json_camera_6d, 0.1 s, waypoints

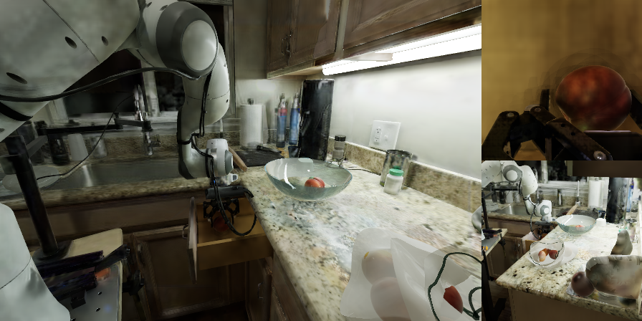R -75 261 788, 5 99 15, -98 8 -20, 80. Camera 350, -1 -95 -31
{"arm": {"position": [-0.075, 0.261, 0.788], "rotation": [0.213, 0.134, -0.968, -0.976, 0.082, -0.203], "gripper": 0.080}}

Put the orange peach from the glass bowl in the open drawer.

{"arm": {"position": [-0.075, 0.190, 0.763], "rotation": [0.217, 0.138, -0.966, -0.975, 0.085, -0.206], "gripper": 0.088}}
